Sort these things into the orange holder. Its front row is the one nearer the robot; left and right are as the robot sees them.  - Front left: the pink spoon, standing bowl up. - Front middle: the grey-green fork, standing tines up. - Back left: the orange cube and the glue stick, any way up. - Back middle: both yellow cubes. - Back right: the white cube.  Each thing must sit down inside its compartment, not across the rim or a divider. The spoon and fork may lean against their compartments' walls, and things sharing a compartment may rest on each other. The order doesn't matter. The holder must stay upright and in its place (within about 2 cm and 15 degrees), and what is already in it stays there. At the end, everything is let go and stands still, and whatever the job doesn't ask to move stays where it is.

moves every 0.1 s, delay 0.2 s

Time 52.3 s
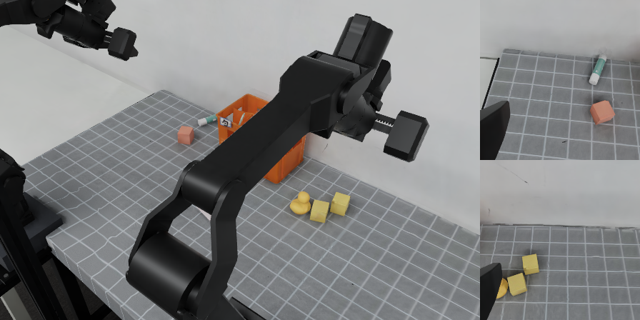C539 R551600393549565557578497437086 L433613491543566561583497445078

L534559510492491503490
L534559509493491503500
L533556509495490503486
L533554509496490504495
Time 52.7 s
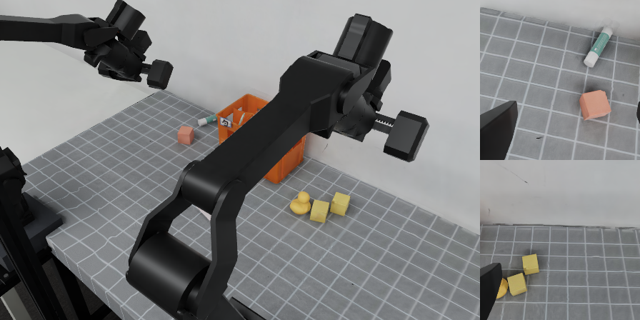C539 R551600393549565557578497437086 L446637494533575557589495455067

L527545508497492503494
L523536506498493502505
L516525505499494501500
L513519504499496501500
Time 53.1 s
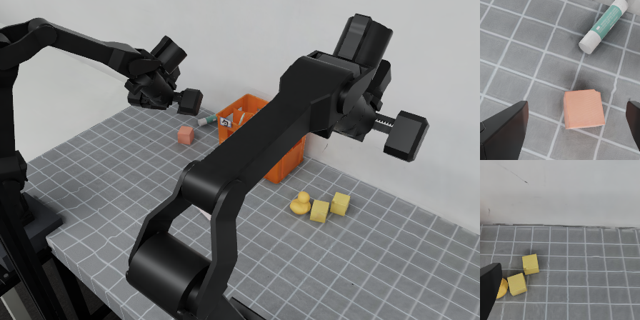C539 R551600393549565557578497437086 L458657497522580556594497467057

L506510502
L502502501
hold
hold
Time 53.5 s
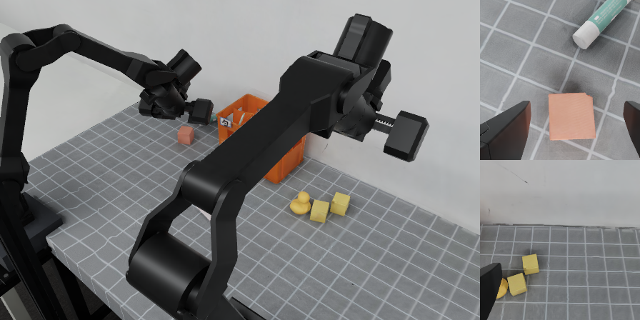C539 R551600393549565557578497437086 L462664498518581556596498471055

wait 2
L501507502500500498500
L500515503499501496500
L500522504498501495500
L500524505498500496500
L502520504
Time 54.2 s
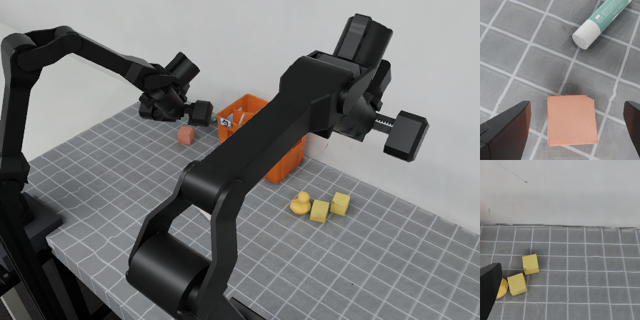C539 R551600393549565557578497437086 L462668499522580555595494471055

L501516504
L501508502500500500460
L500504500500500500460
L500500500500500500460
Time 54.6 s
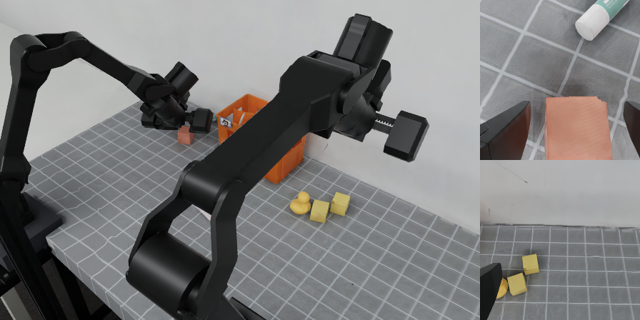C539 R551600393549565557578497437086 L462674501523580555595492471048

L500500500500500500471
L500500499500500500472
L500500499500500500472
hold
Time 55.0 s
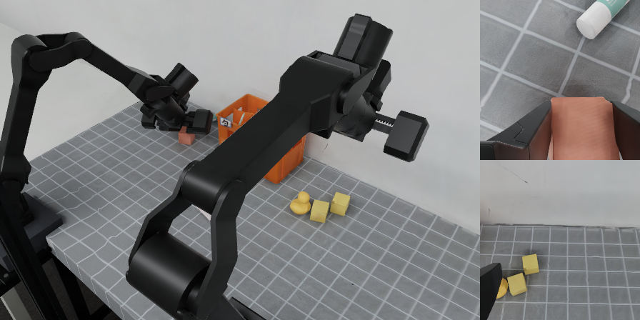C539 R551600393549565558578497437086 L462675501523580555595492471030

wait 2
L500490500
L500479500
L508457500502503500490
L513443499504506502490
L520434497505509502490
L523431497506510502490
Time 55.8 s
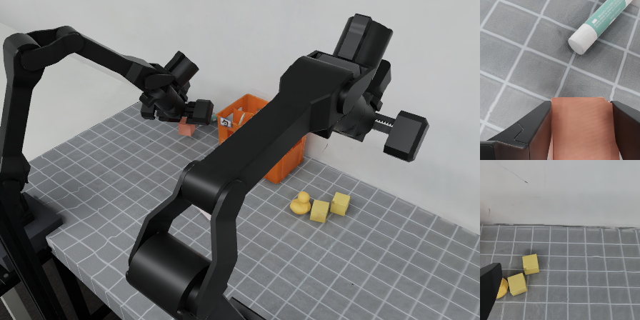C539 R551600393549565558578497437086 L464664500524580555595493469030

L535438496507513503490
L546446495508515503490
L557468494507515503490
L563487493507514503490
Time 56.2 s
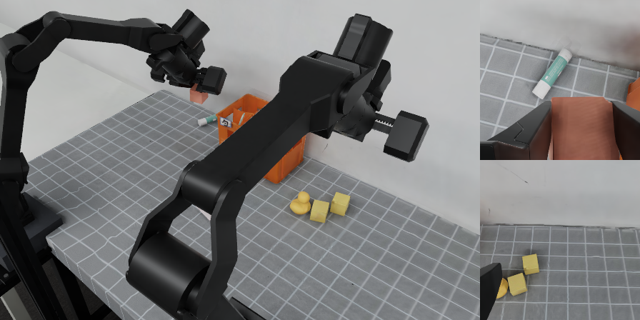C539 R551600393549565558578497437086 L476639499531576557589499454030

L556501494506512503490
L547506495505510502490
L533505498503506501490
L523504499502504501490
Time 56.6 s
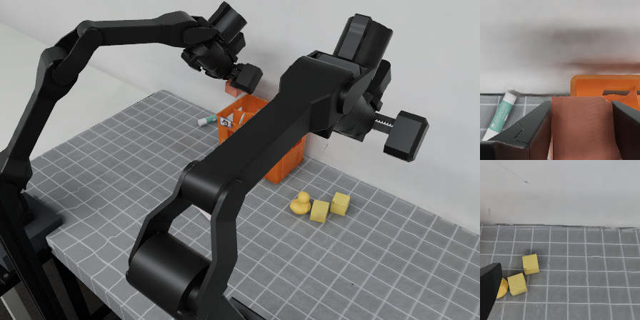C539 R551600393549565558578497437086 L499634496539572557578507438030

L511501499
L503500500
hold
hold
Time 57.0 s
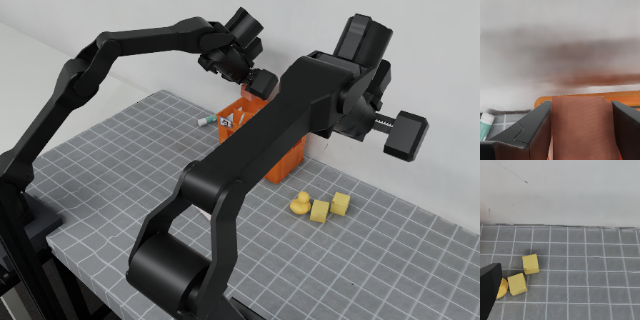C539 R551600393549565558578497437086 L507636496541572557575510434030

hold
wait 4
L501510500499499501490
L501520501498498502490
L501528501497498503490
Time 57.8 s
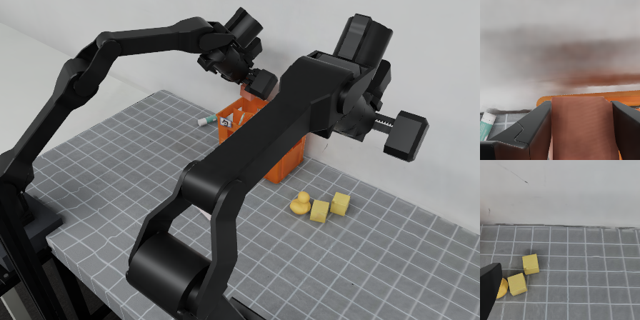C539 R551600393549565558578497437086 L507637496540572557575510434030

L501532501497499504490
L501525501498499504490
L501519501499500503490
L501509500499500501514
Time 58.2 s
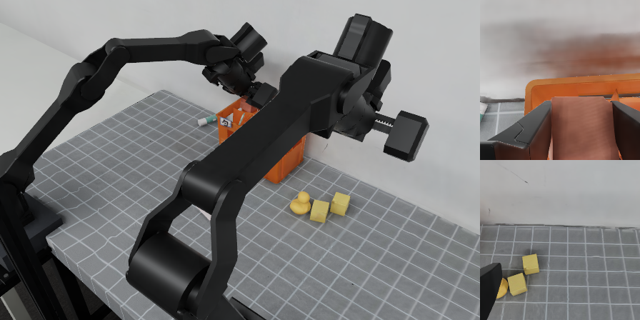C539 R551600393549565558578497437086 L507647496536575555575511435030

L500503500500500501513
L500500500500500500513
hold
hold
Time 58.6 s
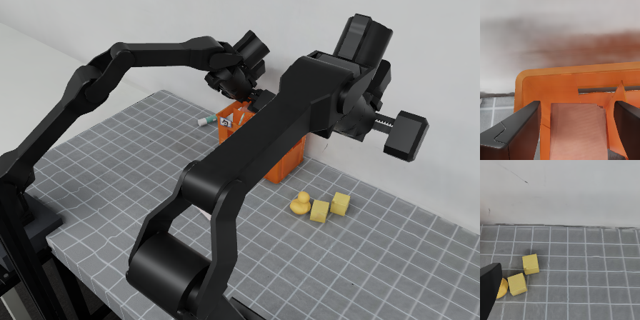C539 R551600393549565558578497437086 L507651496534577555575512435043

hold
hold
hold
hold
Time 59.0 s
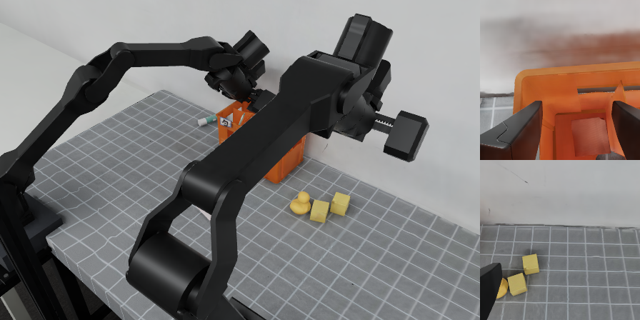C539 R551600393549565558578497437086 L507651496534576555575512435041

hold
L498489498500499499500
L495478496499498497500
L486483503490483486500
L477493511480468475500
L471506517473458470500
L471510519471455470500
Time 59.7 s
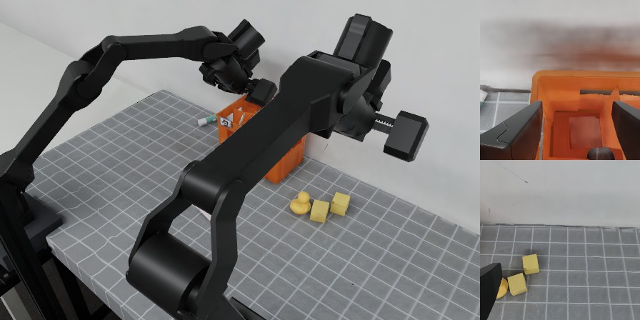C539 R551600393549565558578497437086 L504645496536577553584498446041

L472511518471454471500
L471512519471453471500
L472513519471452472500
L473515518471451472500
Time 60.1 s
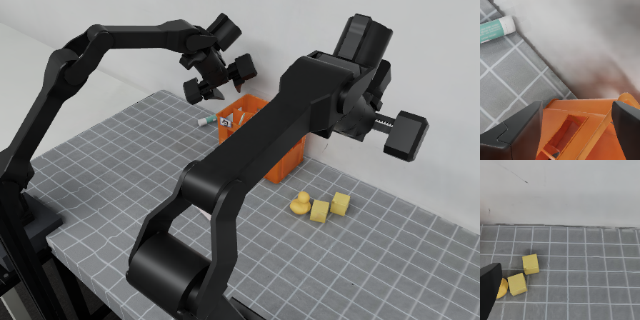C539 R551600393549565558578497437086 L491649504535582545587453516041

L476517516471451473500
L477521516470451474500
L479524514470452476500
L481525512470452477500
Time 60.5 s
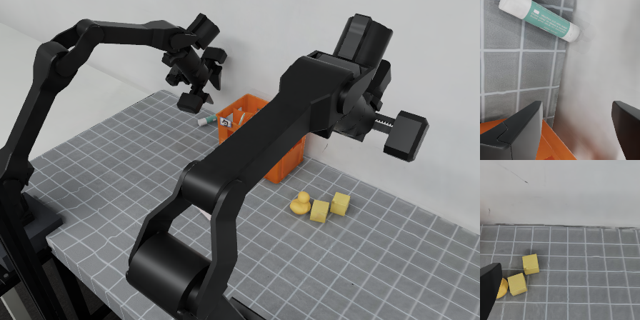C539 R551600393549565558578497437086 L480656511537585537523453585041

L485524510474459481500
L488521509478466484500
L491514506485476489500
L493510504489483493500
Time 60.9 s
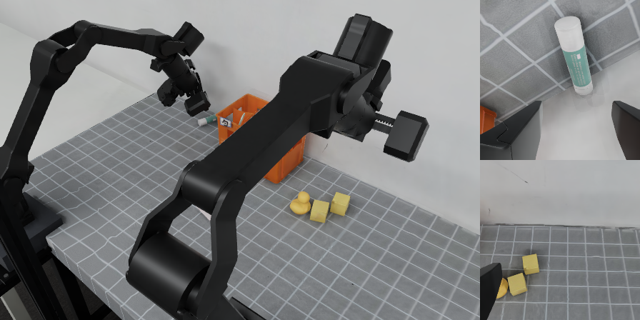C539 R551600393549565558578497437086 L474664515539587530464484592041

L497504502495492497500
hold
hold
hold
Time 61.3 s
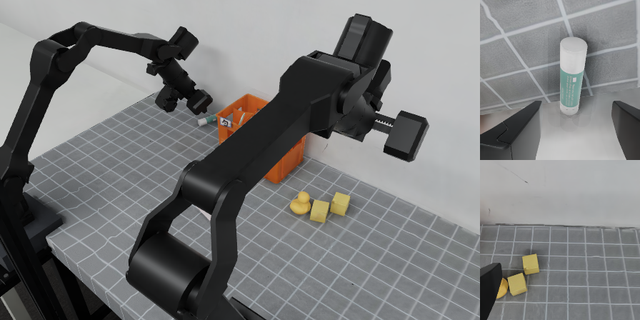C539 R551600393549565558578497437086 L472668516541587527445499584041

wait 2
L502509502
L504517503
L505524503
L506525503
L505521503
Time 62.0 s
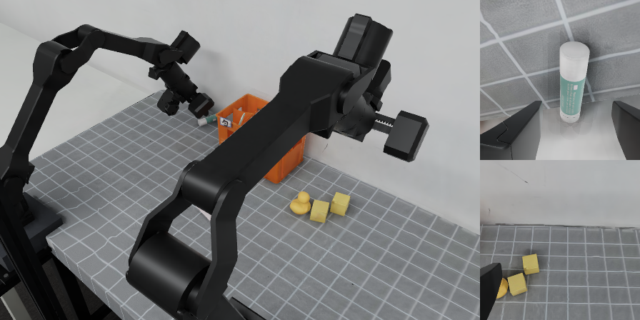C539 R551600393549565558578497437086 L473673517541587527446499584041

L504516503
L502509501500499500460
L501503500500499500460
L500501500500500500474
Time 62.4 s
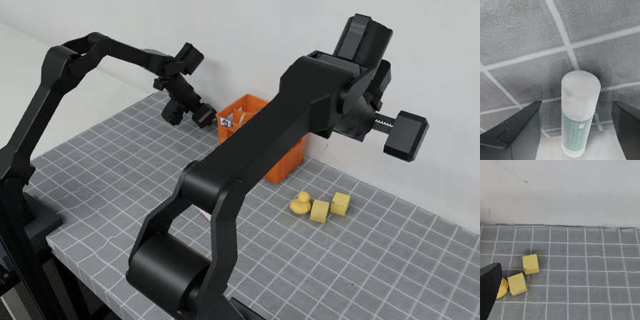C539 R551600393549565558578497437086 L474680518541587527446499584034

L500500500500500500486
L501500500500500500486
L501500500500500500486
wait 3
L499490499
L500479499501501500490
L500464491509513505490
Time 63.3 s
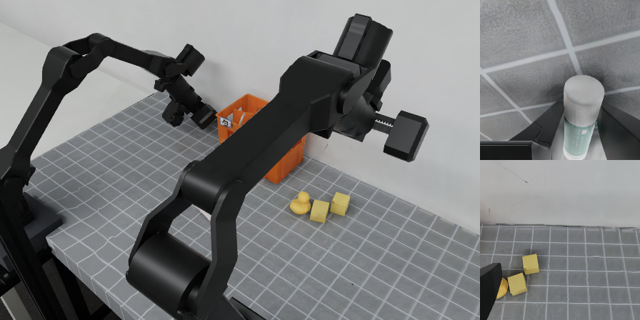C539 R551600393549565558578497437086 L475680518541587527446499584016

L499454483517525509490
L498453476524535515490
L497454473527539517490
L497456471528541519490
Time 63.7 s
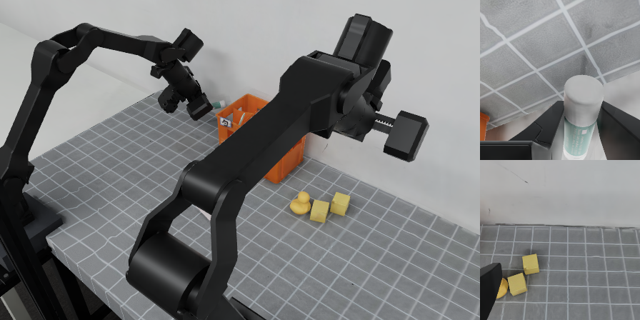C539 R551600393549565558578497437086 L474665513540586531467482593016

L497455471528541520490
L500456472528541520490
L501457473529541521490
L510462477529541522490
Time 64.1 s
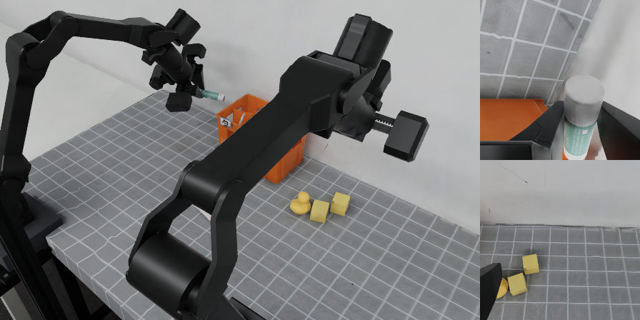C539 R551600393549565558578497437086 L473647503540582540528447580016

L518467482530542524490
L531478489530542525490
L541485494530540525490
L547493499529537524490
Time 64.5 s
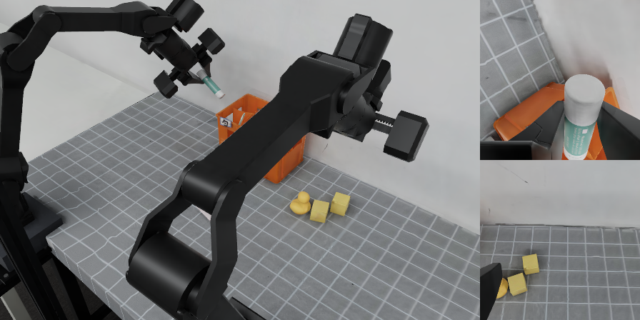C539 R551600393549565558578497437086 L479632495543577548578442523016

L549496501527534523490
L542498503523528520490
L535498503519522517490
L524500502513515512490
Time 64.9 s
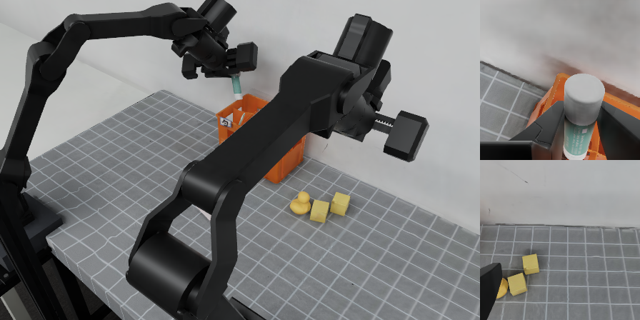C539 R551600393549565558578497437086 L500629494545571554587478456016

L517499501510511508490
L508500500505505504490
L503500500
hold
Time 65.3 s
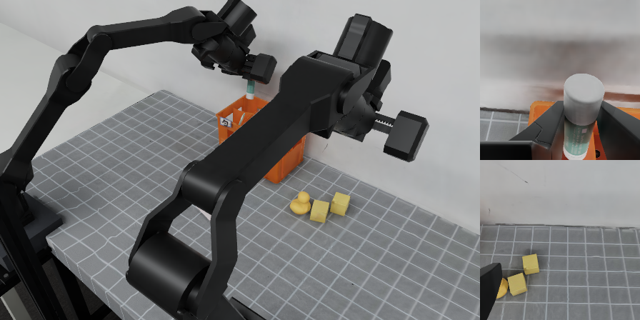C539 R551600393549565558578497437086 L507629495546569556580495441016

hold
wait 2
L501510500500500499490
L501520500500499499490
L501531501
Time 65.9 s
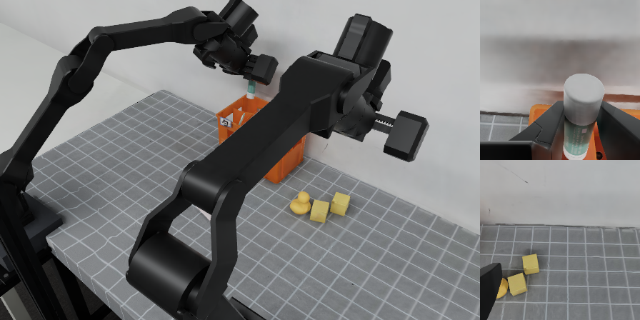C539 R551600393549565558578497437086 L507630495546569556580496440016

L501536501
L501535501
L501532501
L501523501
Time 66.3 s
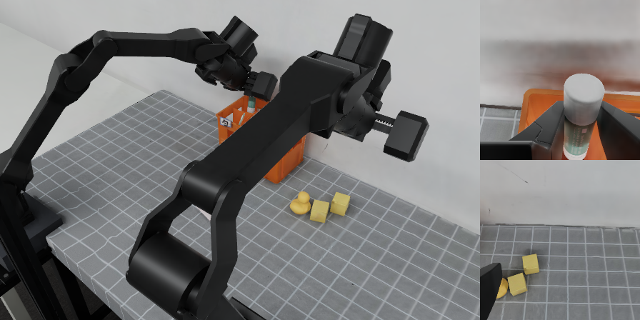C539 R551600393549565558578497437086 L507642495546569557581495441016

L500518501
L500509499500500500514
L500502499500500500514
L500500500500500500513
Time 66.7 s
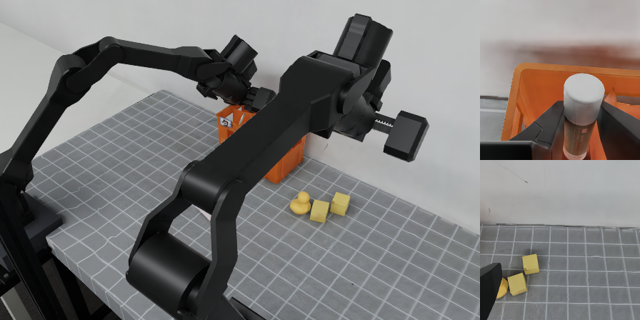C539 R551600393549565558578497437086 L507651496546569557581495441016

hold
hold
hold
hold
